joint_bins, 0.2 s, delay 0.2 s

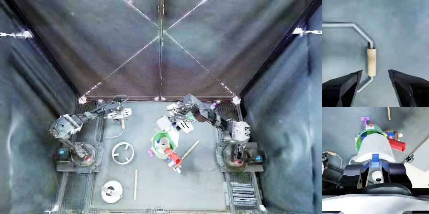R joints -15 14 -53 12 119 -38, 58 -69 398, -14 17 -98, -85 -52 3, 15. L joints 49 2 32 0 54 -55, 236 260 69, 2 -1 -100, 21 -98 1, 42. Camera -248 10 1228, 45 -1 -89, 0 -100 1

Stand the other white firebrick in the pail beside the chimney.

128 129 127 128 129 128 0 128 127 128 128 128 126 172
